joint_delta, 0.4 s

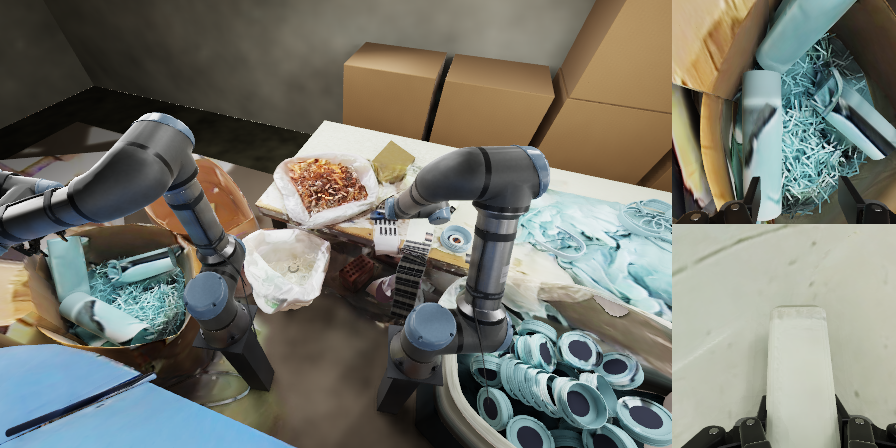R joints -79 -117 -119 -15 63 52, 627 -443 23, 38 -39 -84, -72 -70 0, 48. L joints 6 -93 -107 -60 86 21, 90 854 202, 5 17 -98, 97 -26 1, 62. Camera -351 -112 952, 66 10 -74, 15 -99 0

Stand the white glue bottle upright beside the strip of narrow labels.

R496535513449511514461 L500500500500500500499
